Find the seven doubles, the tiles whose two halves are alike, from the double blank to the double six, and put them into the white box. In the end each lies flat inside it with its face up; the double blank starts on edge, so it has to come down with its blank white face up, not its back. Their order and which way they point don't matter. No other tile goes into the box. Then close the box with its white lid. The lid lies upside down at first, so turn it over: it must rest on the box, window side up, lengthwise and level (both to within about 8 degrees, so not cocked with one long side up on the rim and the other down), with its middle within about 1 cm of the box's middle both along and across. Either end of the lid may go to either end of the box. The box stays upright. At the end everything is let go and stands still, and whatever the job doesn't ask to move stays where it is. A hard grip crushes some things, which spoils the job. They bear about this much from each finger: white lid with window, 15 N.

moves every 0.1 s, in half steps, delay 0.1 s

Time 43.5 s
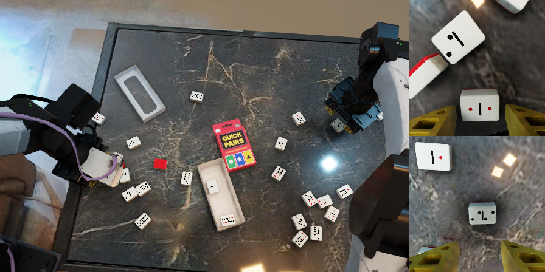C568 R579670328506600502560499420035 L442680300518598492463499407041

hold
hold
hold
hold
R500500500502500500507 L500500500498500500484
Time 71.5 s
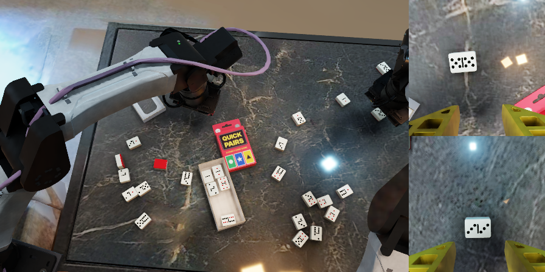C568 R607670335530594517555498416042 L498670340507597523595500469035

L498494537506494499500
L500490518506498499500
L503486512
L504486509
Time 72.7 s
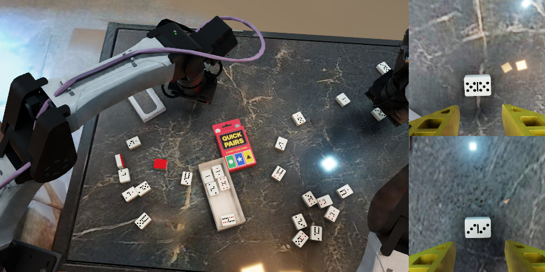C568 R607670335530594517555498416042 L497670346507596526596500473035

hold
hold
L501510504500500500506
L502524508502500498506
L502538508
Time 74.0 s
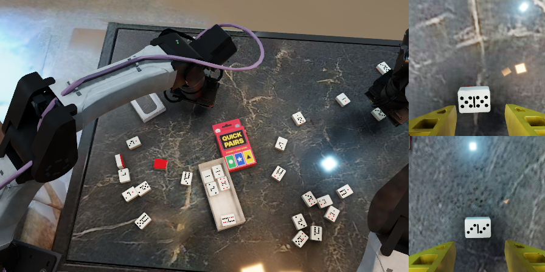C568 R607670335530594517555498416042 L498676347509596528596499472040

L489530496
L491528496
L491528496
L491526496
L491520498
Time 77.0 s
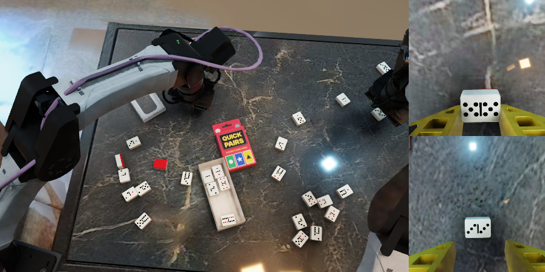C568 R607670335530594517555498416042 L496676346505597525596502473029

L536426396498564498500
L551444360497588497500
L554462336497602497500
L560468335498606492500
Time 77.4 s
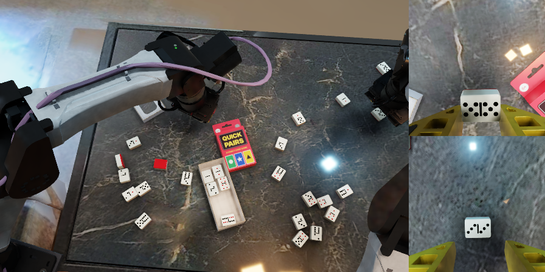C568 R607670335530594517555498416042 L498666330510597520585503448029

L561472339502604489500
L559474343503600487500
L558486356505578485500
L556496367505558485500
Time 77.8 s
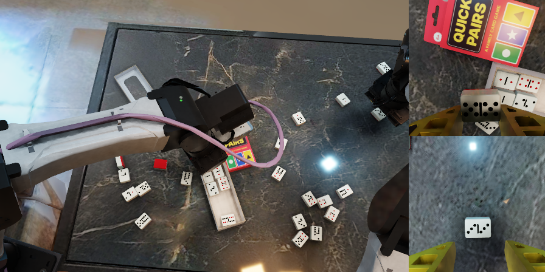C568 R607670335530594517555498416042 L504664303518598512550501414029

L547506397503534487500
L538510422502520489500
L528506453500510490500
L519500473498504492500
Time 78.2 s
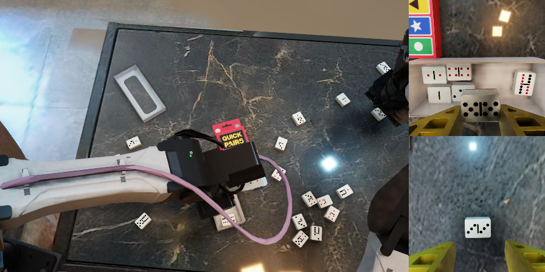C568 R607670335530594517555498416042 L509667285522597508531501405029

L516492490498502492500
L517488494498502492500
L514488497498500492500
L514488497499500494500
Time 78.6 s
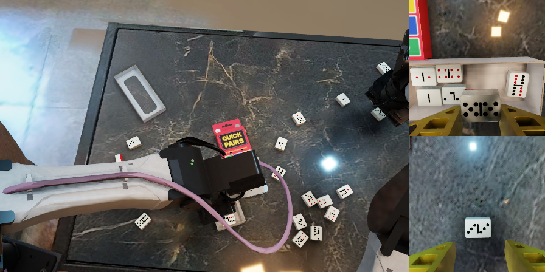C568 R607670335530594517555498416042 L509668283523597508531501405029

L512488497499500494500
L512488497499502494500
L512488497501502494500
L512488497
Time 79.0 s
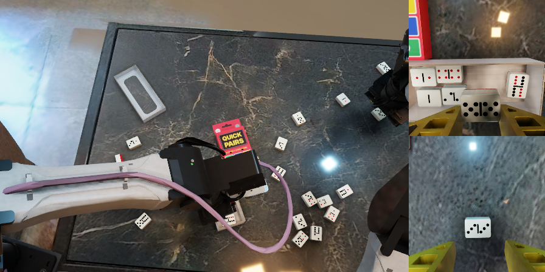C568 R607670335530594517555498416042 L510668283523597508531501405029

L510488498
L507490496
L505494497
L503496497
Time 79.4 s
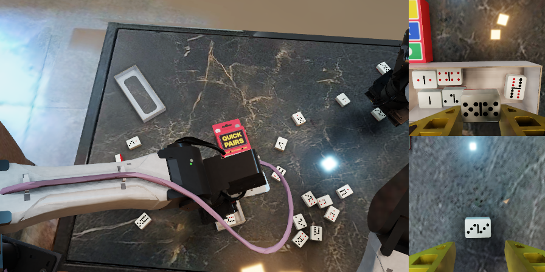C568 R607670335530594517555498416042 L510667283525596508531500405029

L504496499
L502498502
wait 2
R501514504 L501508496498502502500
R502528508502500500500 L500518492497502507500
R502540510 L505530493497502505500
R502550510 L505546495498502502500
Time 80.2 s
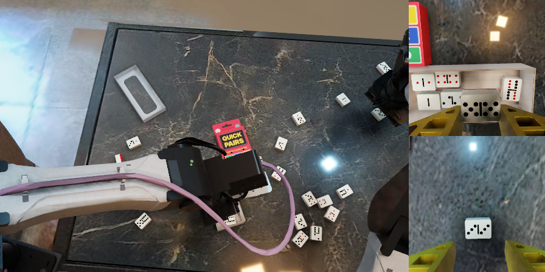C568 R607671335531594517555498416042 L512666283527596508530500405029

R502548510 L500562498
R502550508 L496572499498500509500
R501550504 L489572498497500513500
R501546504 L489570498497500515500
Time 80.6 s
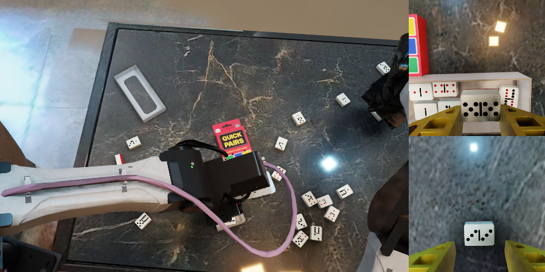C568 R607675336531593518555498416042 L514667283530595509530499405029

R501538504 L491564498497500515500
R500534502 L494558499497500513500
R500530502 L496556499496500511500
R500528502 L498554500498500509500
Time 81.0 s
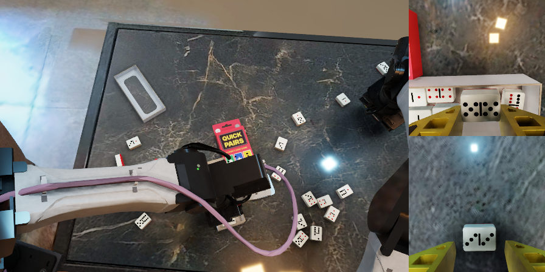C568 R607677336531593519555499416042 L514671283527596508530499405029

R500524502 L498548500498500509500
R500524502 L496544501498500509500
R500524502 L494542499498500509500
R500524498 L494538499498500509500
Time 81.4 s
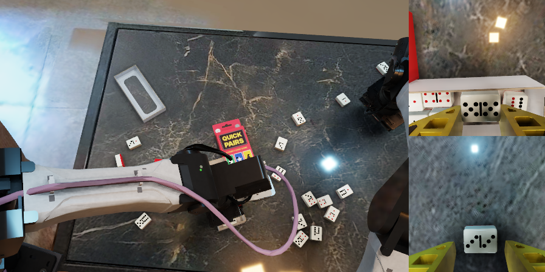C568 R607677336531593520555499416042 L514673283527596508530499405029

R497524497 L494538499498500509500
R497516497 L494534499499500506500
R498508498 L494522499
L496508499
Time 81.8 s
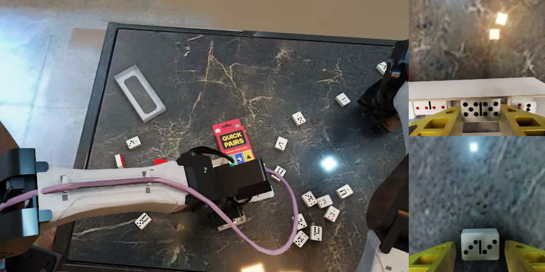C568 R607680336531593518555498416042 L514677283525597507530500405029

L494504499
L492504500
L492504500
L494502499
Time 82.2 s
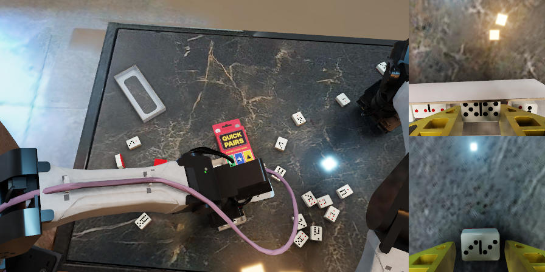C568 R607680336531593518555498416042 L514677283525597507530500405029

L496500499
hold
hold
hold
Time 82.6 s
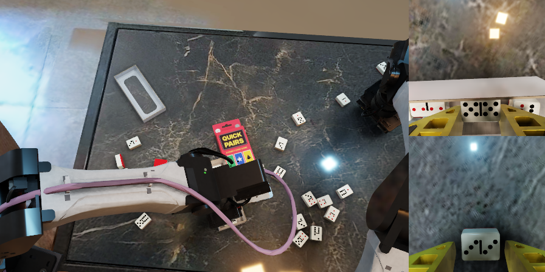C568 R607680336531593518555498416042 L514678283524597507530500405029

L500496500
L500496500
R500498500498500500484 L500496500500500500514
R500498500498500500484 L500496500500500500506
R500498502500500500491 L502496500
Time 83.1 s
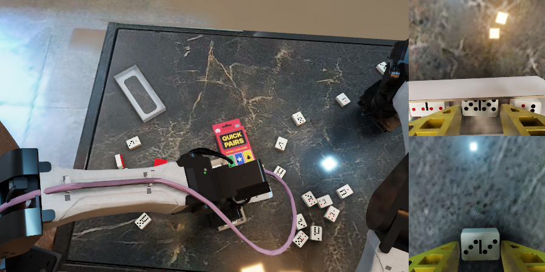C568 R607680336531594518555498416032 L514678283524597507530500405036

R503496503 L502496500
R502486502 L504488501
R500474502 L504480501
R499448496498500502500 L502456500498500502500
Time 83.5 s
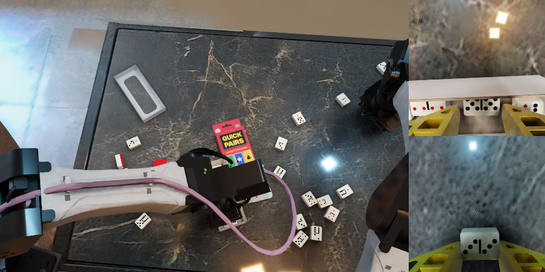C568 R606680336530594517555498416029 L513678283523597507530500405035

R496422491497500503500 L498434500
R471416482488478503500 L486414509497494503500
R446424471480454502500 L471404517495484503500
R411442450468418505500 L453416547486452503500
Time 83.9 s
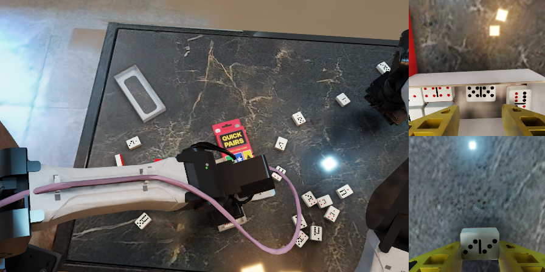C568 R606673335530594515557495418029 L513671283521597506530500405035

R389440445469390507500 L439436577478420503500
R379442435470376511500 L417462605473390506500
R380446432472372514500 L405478615469374509500
R382456432477370517500 L400482612470368511500
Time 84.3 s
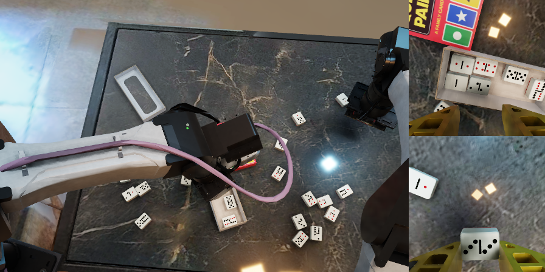C568 R590669327519598509589486455029 L504663295518598506562493422035

R380464428478370521500 L403478610474368510500
R377466425482368522500 L408476611475368510500
R377464427487368525500 L405486609478366513500
R375462425494368528500 L397500609477364517500
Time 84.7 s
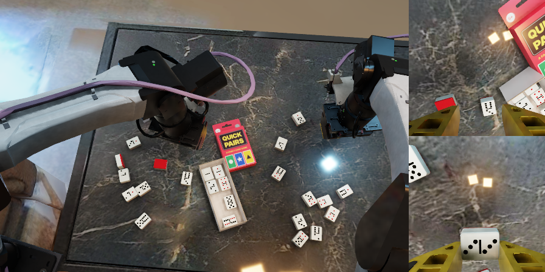C568 R573667317507600504598493516029 L490659315512599505597489477035

R377462425497368531500 L390516606477362524500
R376464423502368534500 L392534604480386521500
R374466423504370538500 L396542603486410520500
R374468419509370541500 L414546583489444515500
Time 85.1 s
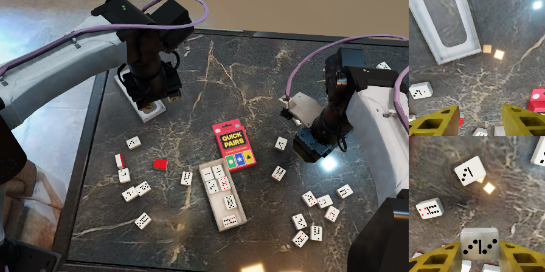C568 R555664308493600499570505571029 L476659335506600502592494539035

R371466418512370544500 L433546568494470511500
R368470414517372548500 L458538540496486509500
R362472416521374551500 L473528525495494507500
R365488419522398544500 L487520513497498507500
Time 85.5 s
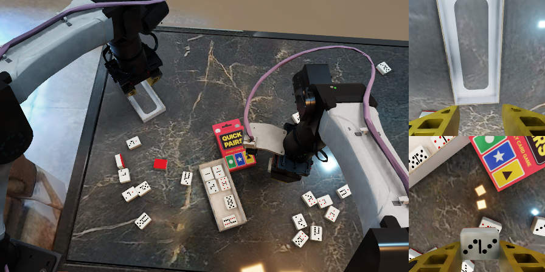C568 R537663297479597493514510598029 L466664346502600500583498555035

R370500431523422540500 L490516508497498505500
R394508446519456529500 L491514504497498507500
R417510459513478522500 L488514503497498507500
R447502473508492517500 L488514503497498507500
